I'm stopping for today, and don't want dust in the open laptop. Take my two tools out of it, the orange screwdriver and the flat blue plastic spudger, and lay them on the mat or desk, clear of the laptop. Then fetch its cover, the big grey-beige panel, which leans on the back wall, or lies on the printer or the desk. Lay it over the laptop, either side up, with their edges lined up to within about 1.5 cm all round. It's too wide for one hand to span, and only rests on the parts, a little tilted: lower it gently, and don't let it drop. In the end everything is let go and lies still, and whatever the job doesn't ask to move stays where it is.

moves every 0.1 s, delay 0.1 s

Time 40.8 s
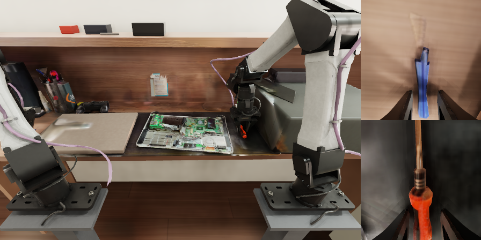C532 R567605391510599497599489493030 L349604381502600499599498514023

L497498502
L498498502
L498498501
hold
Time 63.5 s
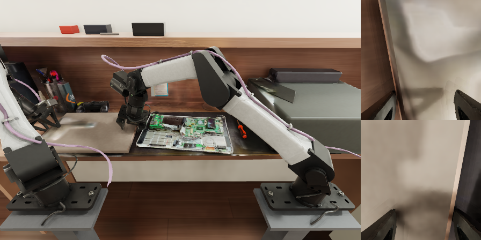C532 R450601389466592518594533508054 L374598386543588517590457492055

R476443493503497510500 L506467496499500497500
R477448492503497511500 L506470495499500496500
R477454491503496511500 L507475494498500496500
R477464492502496511500 L507483494498500496500
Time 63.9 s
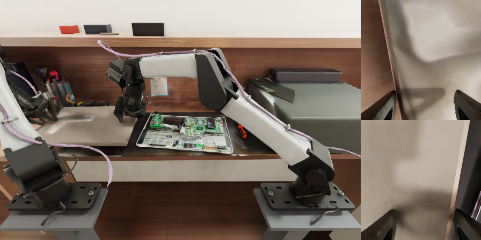C532 R450593389467593519594532508054 L374591387543589518591458492055

R477468493502496511500 L507488495498500496500
R475471494503496512500 L505490496499500496500
R474472494503496512500 L505491496499500497500
R474472495503496513500 L504491497499500497500
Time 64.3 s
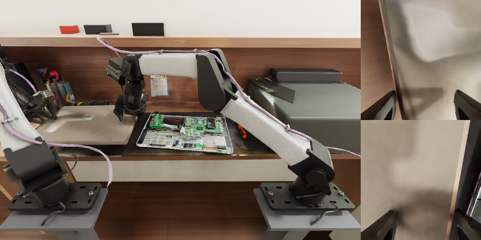C532 R451592389469593518595531508054 L375590386543588517590457492055

R474472495503496513500 L504491497499500497500
R474472495503496513500 L504491497499500497500
R474472495503496513500 L504491497499500497500
R480466496504496514500 L511486497499500497500
R486460497504496515500 L518482496499500496500
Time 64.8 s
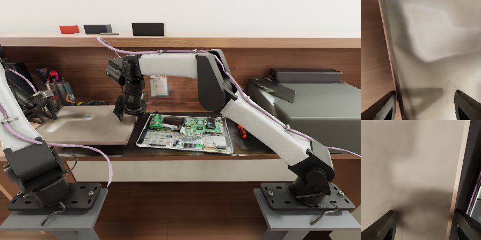C532 R451592389469593518595530508054 L375589386544588517590457492055

R497450498504496516500 L531476498499500496500
R503429502506497519500 L537474500
R511418508509497523500 L544477503501499498500
R523422512509498521500 L556484500499499494500
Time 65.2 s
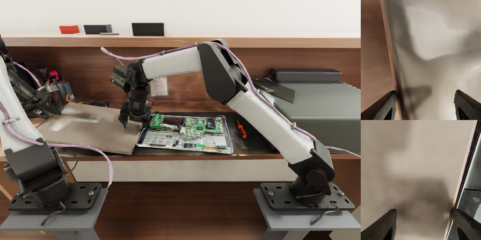C532 R455594384468594514595531508055 L381583387541589519591460489055

R541445513507500515500 L570494496495500490500
R549466515505501511500 L583502491491500485500
R555480512504501507500 L596505492490501480500
R555481508504500506500 L608504494491503476500
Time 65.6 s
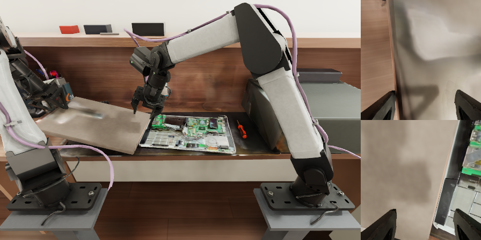C532 R468583386457589518590542508055 L387579391526593526596476488056

R554476507505499506500 L613501494492504473500
R554473507505499506500 L611499495493503473500
R555475506505499506500 L608496498495503473500
R557479505505499504500 L604493503498503475500
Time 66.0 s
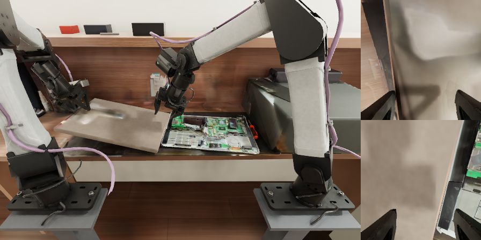C532 R487583387457588518590543506055 L409581392527594521596475485057

R559483502504499503500 L603491506499503475500
R559485501504499503500 L620491507500507470500
R560486499503499503500 L638490509501512463500
R560487498503498502500 L656489511503516456500
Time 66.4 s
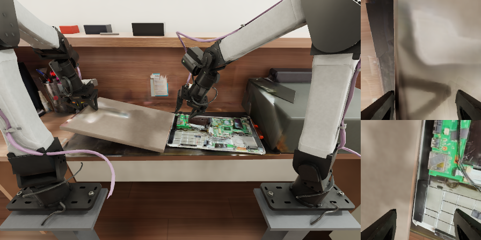C532 R503583388457588520590543504055 L412581394510597522599491495058

R560488497503498502500 L676488512504521449507
R561491494502498501500 L694486513505525444500
R500500500500500500500 L500500500500500500500
R500500500500500500500 L500500500500500500500
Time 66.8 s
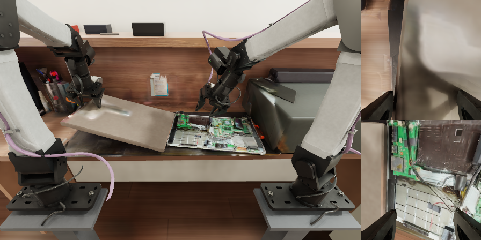C532 R523582390457587523590544502055 L414578396487596524599512504060

R491498499 L500503500499502497500
R507493501 L502504502500502496500
R510491502502502501500 L504504503500502495500
R508492500 L505503505501502495500
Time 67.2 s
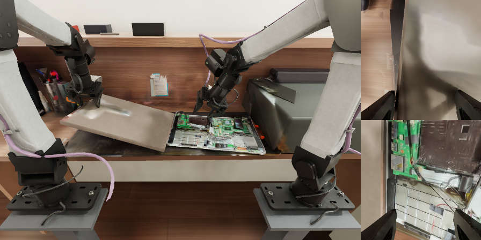C532 R521584390457588521590544502055 L413577395486596524599514504057

R507492499 L506502507502502495500
R507492499 L506502507502502495500
R506492499 L506502507502502495500
R504493499 L506502507502502495500
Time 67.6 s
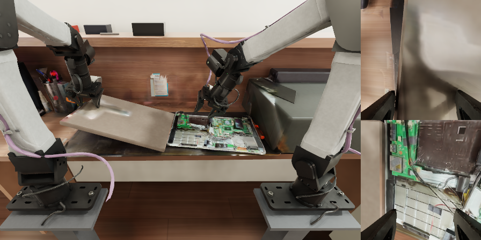C532 R522584390457588521590544502055 L413577395486596524599514504057

R503496499 L506502507502502495500
R502501498 L506502507502501495500
R502503497 L506502507502502495500
R501502497 L506502507502502495500
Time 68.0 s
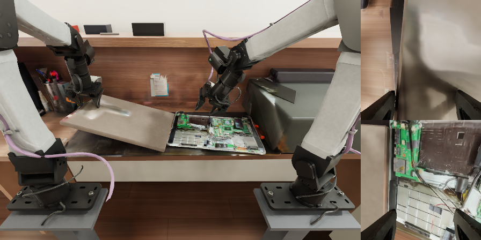C532 R522581391456587523589545503055 L413577395486596524599514504057

R501501498 L506502508502502495500
L506502507502501495500
L506502507502501495500
L506502508502502495500
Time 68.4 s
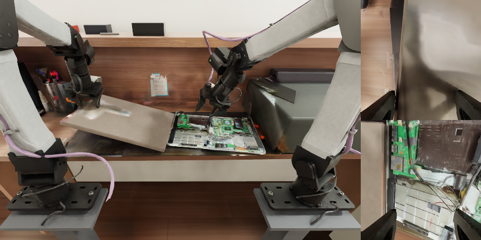C532 R523582390457587522590544502055 L413577395486596524599514504057

L506502507502502495500
L506502507502502495500
L506502507502501495500
L506502507502501495500
L506502507502502495500
R495497497505498497500 L506502508502502495500
R491494494510496493500 L506502507502502495500
R485490487518492488500 L506502507502501495500
R479486483524489484500 L506502508502501495500
R478484483529488481500 L506502508502502495500
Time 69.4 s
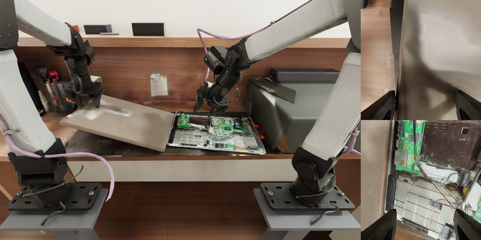C532 R520580386461588528592537512055 L413577395486596524599514504057

R479483488532489479500 L506502507502502495500
R481484490534490479500 L506502508502502495500
R482484491535490478500 L506502507502501495500
R482484491536491479500 L506502508502501495500
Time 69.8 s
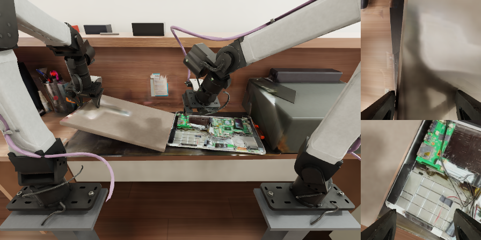C532 R511576378471584546592512537055 L413577395486596524599514504057

R479483492536491479500 L506502508502502495500
R476486492537491480500 L506502507502502495500
R474492491536491479500 L506502507502502495500
R470500489536491478500 L506502508502501495500
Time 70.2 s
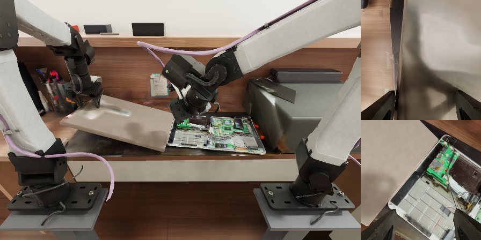C532 R502571371476570567584480551055 L413577395486596524599514504057

R467503487536491479500 L506502508502501495500
R461508484537491480500 L506502507502502495500
R457512482537490481500 L506502507502502495500
R453515480537490482500 L506502508502502495500
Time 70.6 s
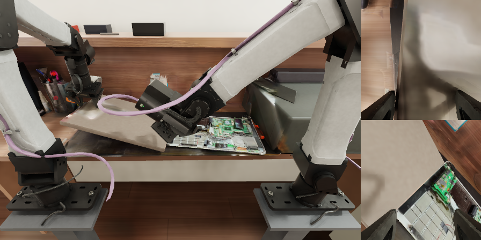C532 R490575364478551583566445551055 L413577395486596524599514504057

R450515479537490483500 L506502507502501495500
R448513478536490485500 L506502507502501495500
R446510478535490487500 L506502507502501495500
R448502486533490490500 L506502508502502495500
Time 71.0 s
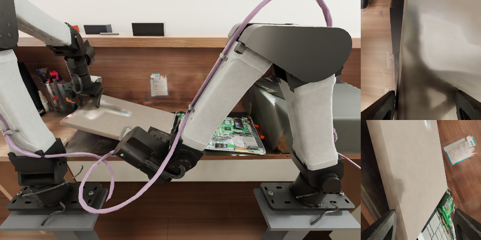C532 R477585357473531591542419540055 L413577395486596524599514504057

R449494494531491492500 L506502508502502495500
R455490504528491493500 L506502507502502495500
R461491511526491493500 L506502507502501495500
R471489513519493496500 L506502507502501495500
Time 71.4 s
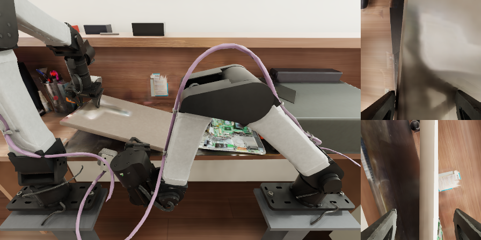C532 R460591354463508592522404518055 L413577395486596524599514504057

R480486516513496499500 L506502507502501495500
R483486514507497502500 L506502507502502495500
R483492511504497503500 L506502508502502495500
R484501510502497502500 L506502507502502495500
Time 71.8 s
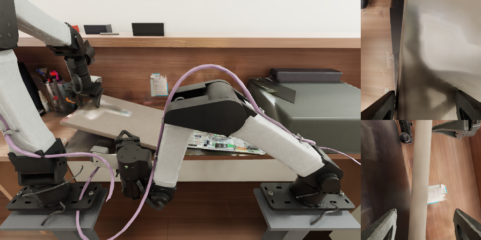C532 R453587360460498592518402506055 L413577395486596524599514504057

R485506511 L506502507502501495500
R489510507 L506502508502501495500
R494513503 L506502507502501495500
R497514499 L506502507502502495500
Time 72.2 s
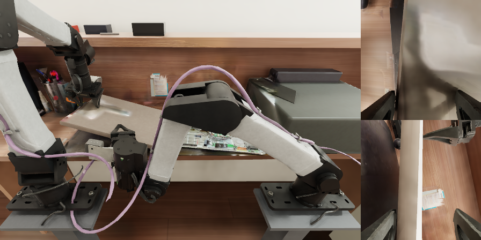C532 R449584363460496591521402505055 L413577395486596524599514504057

R497514498 L506502508502502495500
R498514498 L506502508502502495500
R498514498 L506502508502501495500
R498512498 L506502508502501495500
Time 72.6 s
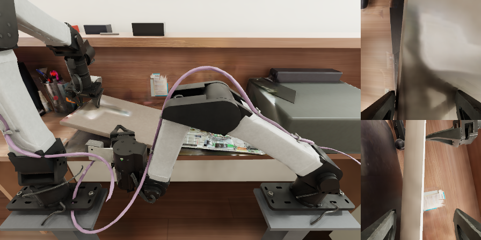C532 R449586363459497591519402505055 L413577395486596524599514504057

R498505499 L506502508502501495500
R498498499 L506502508502502495500
R499495499 L506502507502502495500
R500496499 L506502508502502495500
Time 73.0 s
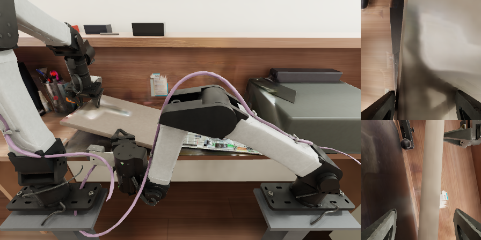C532 R449589363458497591517402505055 L413577395486596524599514504057

R501497500 L506502507502501495500
R501497500 L506502508502501495500
R501497500 L506502508502501495500
L506502508502502495500
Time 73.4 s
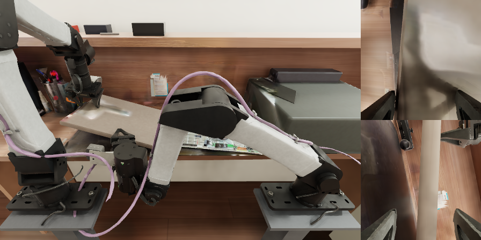C532 R449588363458497591519402505055 L413577395486596524599514504057

L506502508502502495500
L506502508502502495500
R500499502500500500493 L506502508502501495500
R500500504500500500493 L506502508502501495500
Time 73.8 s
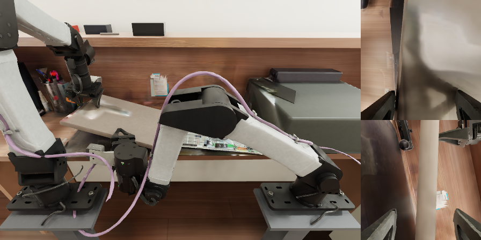C532 R449588363458497591520402505055 L413577395486596524599514504057

R500500505500500499486 L506502508502501495500
R500500506500500499490 L506502507502502495500
R500500506500500499460 L506502507502502495500
R500500505500500499461 L506502508502502495500
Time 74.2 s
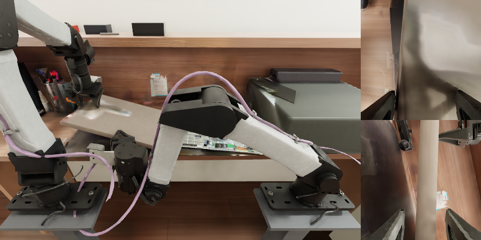C532 R449588364458497591520402505030 L413577395486596524599514504057

R500500503500500499480 L506502507502501495500
R500500503501500498484 L505502508502501495500
R500500503501500497484 L505502508502501495500
R500500503501500497484 L505502508502501495500
R500500503 L505502508502501495500
R500500503 L505502508502501495500
R500500503 L505502508502501495500
R500500502 L505502508502501495500
R500500502 L505502508502501495500
R500501502 L505502508502501495500
R500501502 L505502508502501495500
R500501502 L505502508502501495500
R500500502 L505502508502501495500
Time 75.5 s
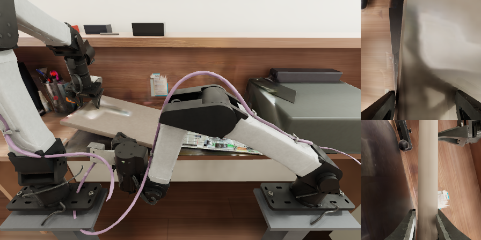C532 R449588364458496591522403506017 L413578395486596524599514503057

L505502508502500495500
L505502507502500495500
L505502507502500496500
L505502506502500496500
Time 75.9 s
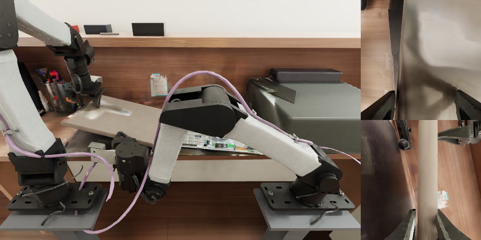C532 R449588365458496591520402505017 L414577395487596524599513502056

L505502506502500496500
L504502506502500496500
L501501506502500496520
L497500506502500496520
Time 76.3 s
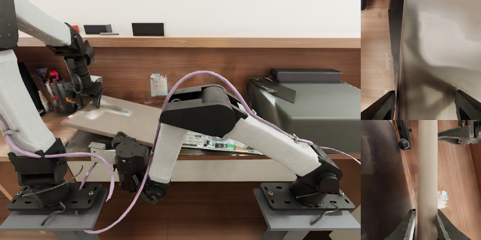C532 R449588365458497591518402505017 L414578394488596524599512502060

R499497498 L486496507503499498526
R499489493499501508490 L471490513506498502515
R498483492499500509490 L461481514507498505508
R498480493500501507490 L456473514508498506500
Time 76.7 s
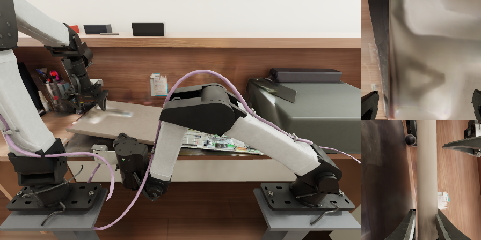C532 R449591367458500591510401504017 L416579390497598517600503500089

R497475492501501505490 L456463514510499507500
R497469492502501504490 L457458512510499507500
R496463491503500504490 L459461509510499508500
R496458491503500504490 L462466508508499508500
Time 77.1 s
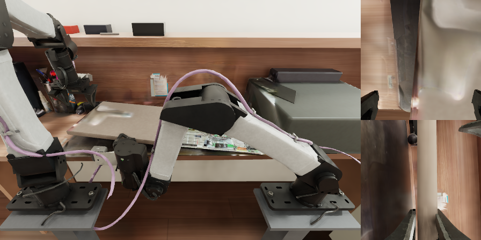C532 R449592367458501591504400503017 L408572388498598518600502501089

R496459491502500505490 L467475509507499508500
R496463491502500505490 L470479511507499508500
R497470491501500506490 L473483514508499508500
R498476491501500507490 L475485517509499508500
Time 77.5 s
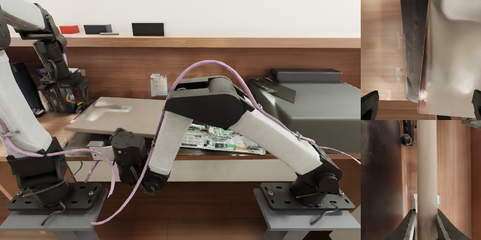C532 R449586367458500591500400501017 L405567386499599517600501500089

R498479491500500508490 L475485519510498509500
R498478491500500509490 L475485520510498509500
R498478491500500510490 L475485520510497509500
R498478491500500510490 L475486520510497509500
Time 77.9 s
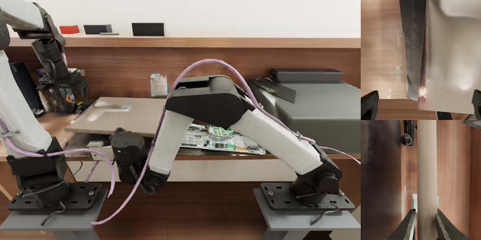C532 R448586367458501591498400500017 L405567385499599517600501499089

R499478493500500510490 L477488519509497509500
R500480496500501509490 L483492516507498507500
R502485500500502508490 L489495512505499505500
R503493502499502505490 L493498508503499503500
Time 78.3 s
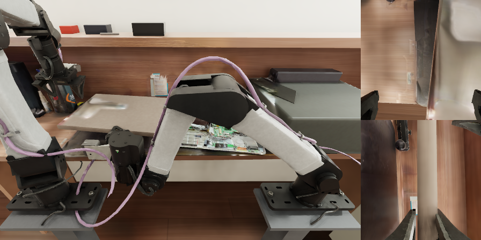C532 R447581364457498590504400500017 L400564389493597523600506501089

R501500502 L497500504
R500503502 L499501502
R499503501
R498503501
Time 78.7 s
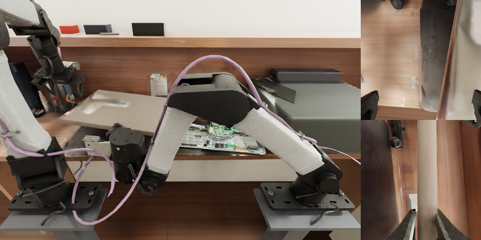C532 R448580365459497591508400500017 L399563390491596526600509502089

R498502501
R498503501 L501502499
R498502500 L501502499
R498502500 L501502499
R498502500 L501502499
R498501500 L501502499
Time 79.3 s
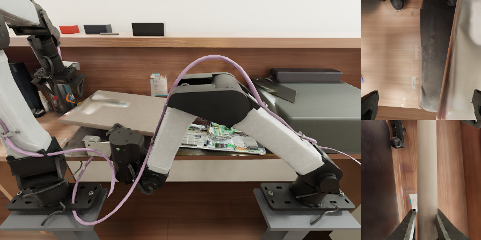C532 R448580365459497591508400501017 L399563390491596526600509502089

hold
hold
hold
hold
